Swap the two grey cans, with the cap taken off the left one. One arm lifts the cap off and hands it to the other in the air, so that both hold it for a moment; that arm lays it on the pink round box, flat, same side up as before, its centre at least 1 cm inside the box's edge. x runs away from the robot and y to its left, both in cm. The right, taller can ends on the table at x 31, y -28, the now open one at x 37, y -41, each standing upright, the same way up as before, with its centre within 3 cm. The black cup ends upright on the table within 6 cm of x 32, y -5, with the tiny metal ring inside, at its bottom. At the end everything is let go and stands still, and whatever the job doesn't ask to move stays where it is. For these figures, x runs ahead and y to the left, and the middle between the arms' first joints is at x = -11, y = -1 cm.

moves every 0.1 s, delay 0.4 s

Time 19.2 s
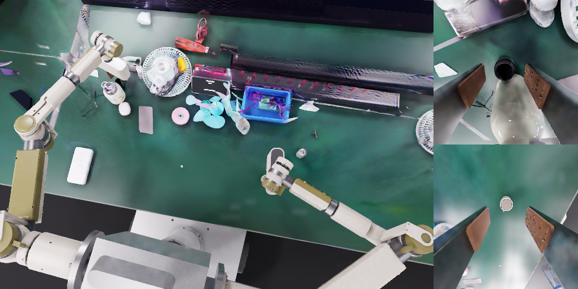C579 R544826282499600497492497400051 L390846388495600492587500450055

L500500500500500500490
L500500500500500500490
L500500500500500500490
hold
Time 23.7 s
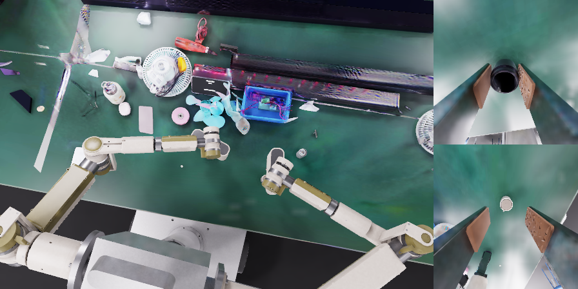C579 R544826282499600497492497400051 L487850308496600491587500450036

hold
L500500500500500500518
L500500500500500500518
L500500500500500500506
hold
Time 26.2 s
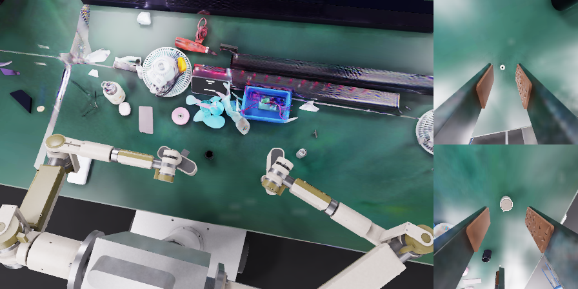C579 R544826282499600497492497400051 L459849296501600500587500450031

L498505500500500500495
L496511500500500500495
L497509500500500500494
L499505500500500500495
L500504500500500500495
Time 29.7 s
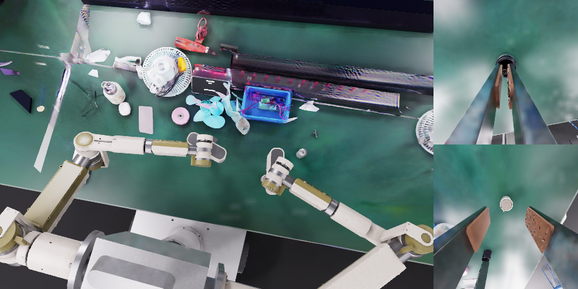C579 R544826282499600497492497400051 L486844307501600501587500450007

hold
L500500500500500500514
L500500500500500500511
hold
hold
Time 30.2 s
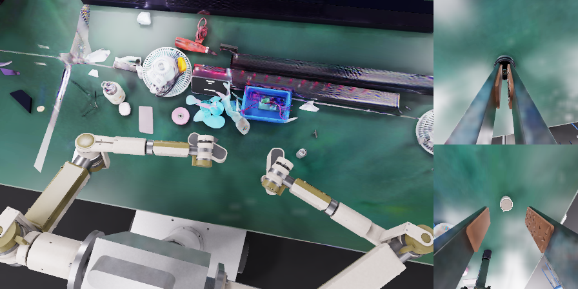C579 R544826282499600497492497400051 L487845307501600500587500450007

hold
hold
hold
hold
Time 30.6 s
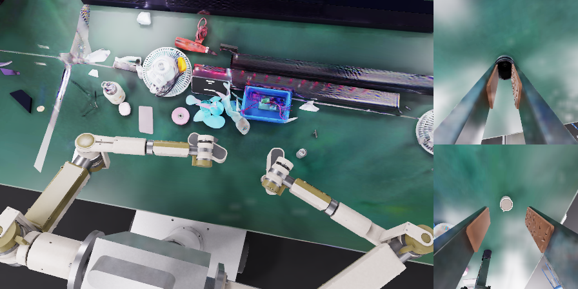C579 R544826282499600497492497400051 L487845307501600500587500450018

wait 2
R500509500 L500488500
R500519500502500500500 L500476500
R500525499 L487468504
R501528498501500500500 L474463507
R499516498 L461468513500499500510
R500504499 L452475516501499500510
L449477516501500500508
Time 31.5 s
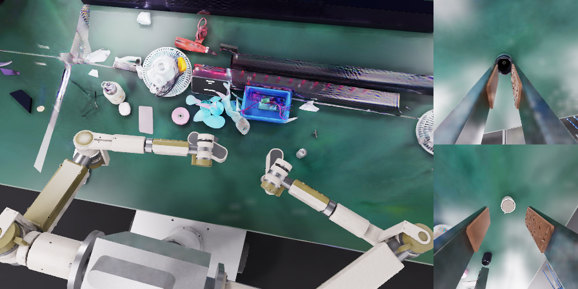C579 R544831282499600499492499400051 L486839307501600500587500450018

L449477516500499500506
L449477516500499500508
L449477515500500500507
L449477516500499501508
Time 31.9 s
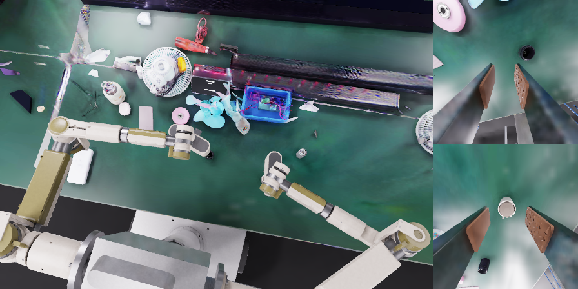C579 R544837281499600500492500400051 L469826311501600501587500450029

L451477514501499500506
L458481513501499500506
L465484510
L482491506
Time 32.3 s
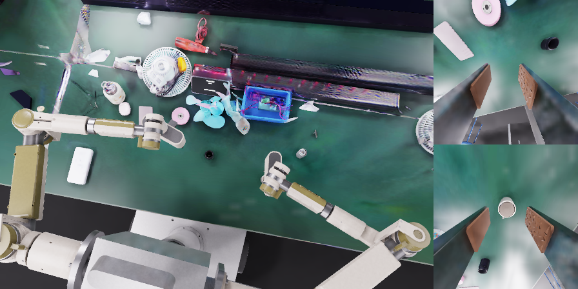C579 R544837281499600500492500400051 L448816317501600500587500450041

L495498503
hold
hold
R501508500
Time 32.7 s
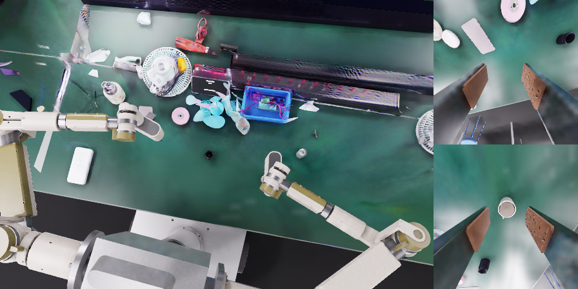C579 R544837281499600500492500400051 L432808321500600501587500451049

R501516501
R500520499
R500521499
R499517499
R499513499
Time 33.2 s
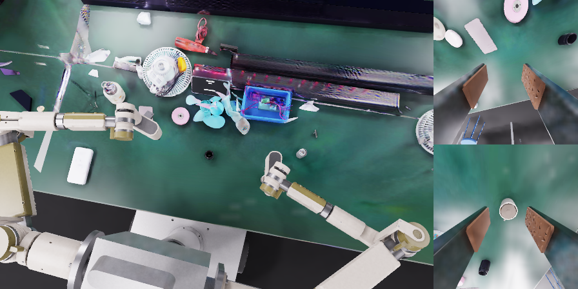C579 R545839282499600500492500400051 L431808322500600501587501451049

R500507499500500500470
R500502499500500500470
R500500500500500500489
R500500500500500500490
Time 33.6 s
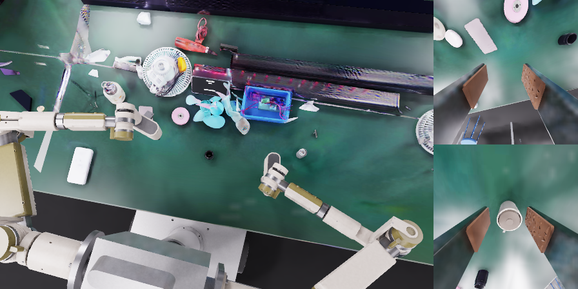C579 R545847282499600500492500400051 L431808322500600501587501451049

R500500500500500500490
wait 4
R500487500500500500506
R500475500
R501462502
R505453504501498500500
R518470510501488500500
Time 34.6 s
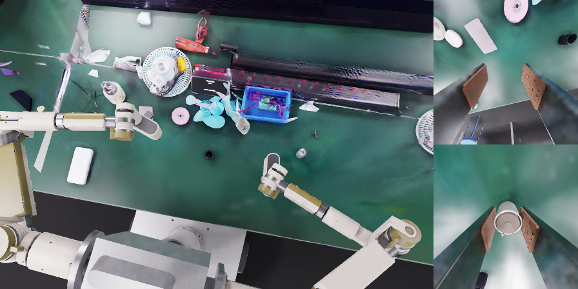C579 R544847282499600500493500400032 L431808322500600501587501451049

R530489515501480499500
R535497515500479499500
R536499516500478500500
R536499516500478500500
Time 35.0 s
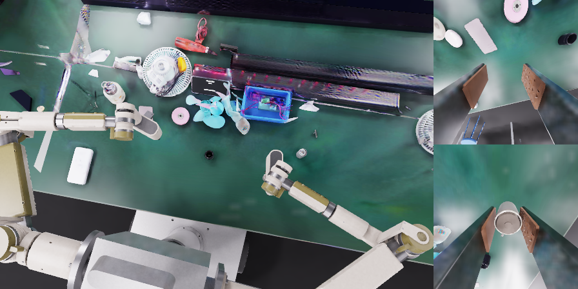C579 R546832283499600500498500400032 L431808322500600501587501451049

R536499515500479500500
R535499515500479500500
R535500515500479500500
R525509511500486500500
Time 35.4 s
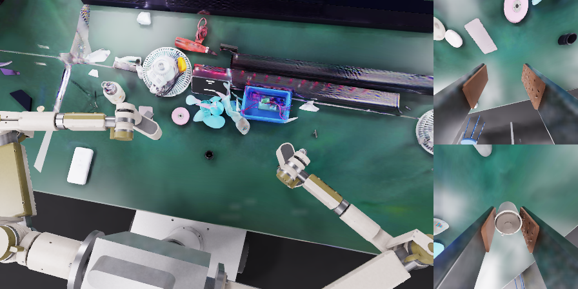C579 R560830289500600500533500406032 L431808322500600501587501451049

R516518507500492500500
R507527502500496500500
R501533499
R500529498
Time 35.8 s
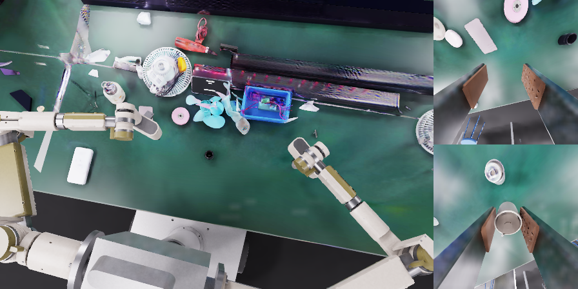C579 R575831295500600500561500421032 L431808322500600501587501451049

R499523498
R499514499
R500507498
R500503500
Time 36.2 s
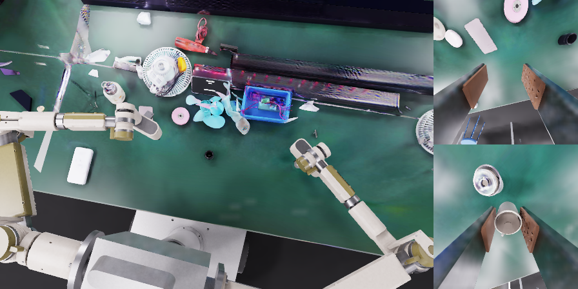C579 R578842297500600500565501424032 L431808322500600501587501451049

hold
hold
hold
hold
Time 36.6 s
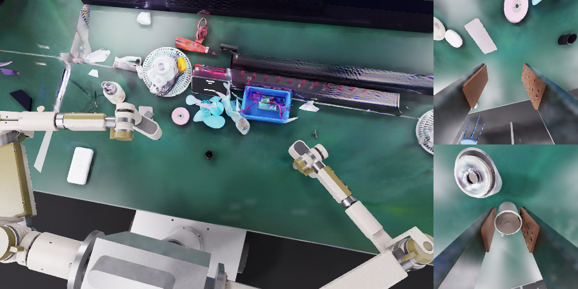C579 R578847296500600500565500424032 L431808322500600501587501451049

R500500500500500500519
R500500500500500500519
R500500500500500500506
hold
hold
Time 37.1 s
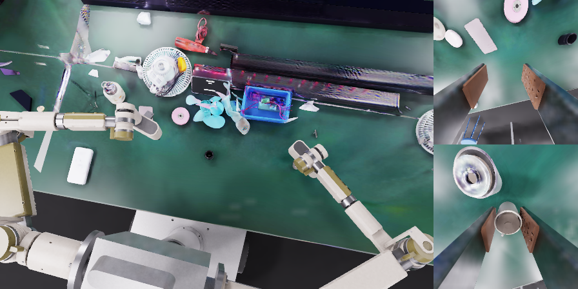C579 R578847296500600500565500424038 L431808322500600501587501451049

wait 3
R500489500
R500478500
R503472509
R506471517
R507485526
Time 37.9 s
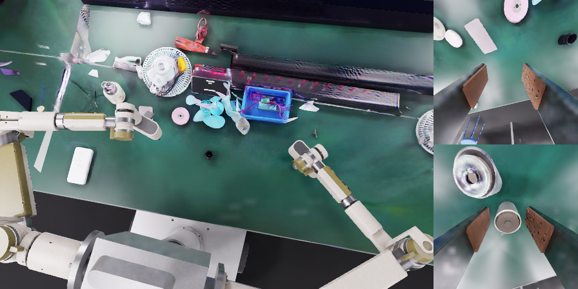C579 R578847297500600500565500424050 L431808322500600501587501451049

R509499532
R504503518
R501501504
hold
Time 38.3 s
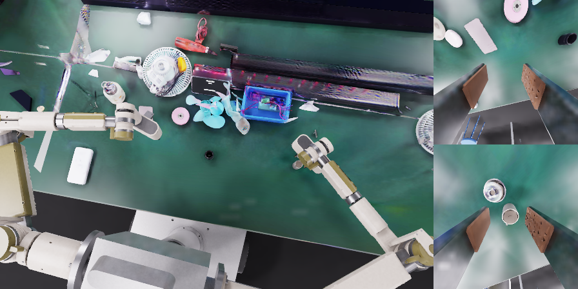C579 R580836301500600500565500424050 L431808322500600501587501451049

hold
R500508501
R501516502
R500520500
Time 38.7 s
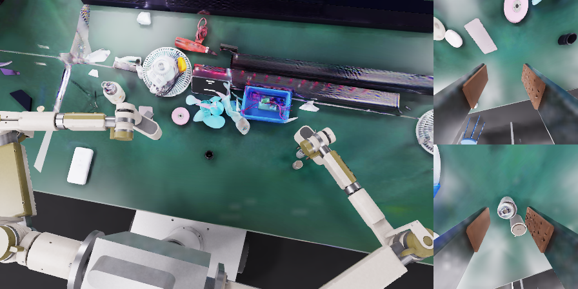C579 R582837308500600501565501424050 L431808322500600501587501451049

R500521499
R500517499
R499513499
R500506499500500500470
R500502499500500500470
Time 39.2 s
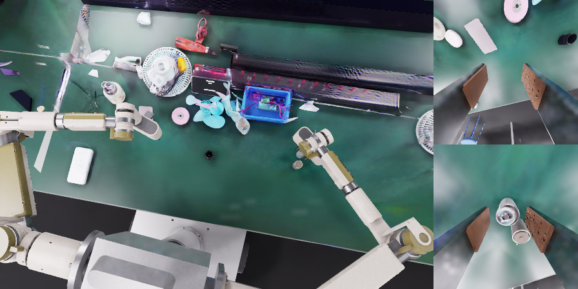C579 R582843308500600501565501424050 L431808322500600501587501451049

R500500500500500500490
R500500500500500500490
R500500501500500500490
hold
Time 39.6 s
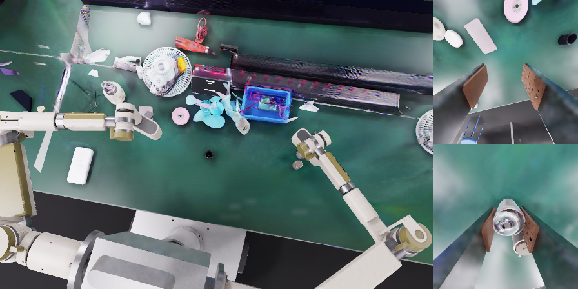C579 R582848308499600500565501424031 L431808322500600501587501451049

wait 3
R500488500500500500506
R500476500
R498462500
R496452499
R475469491
R455489482
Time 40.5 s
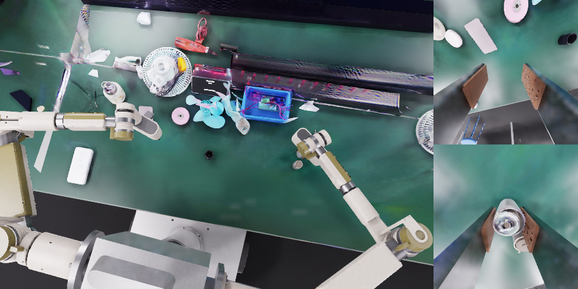C579 R581845308499600500565501424032 L431808322500600501587501451049

R447498478
R448499478
R448500478
R449500478
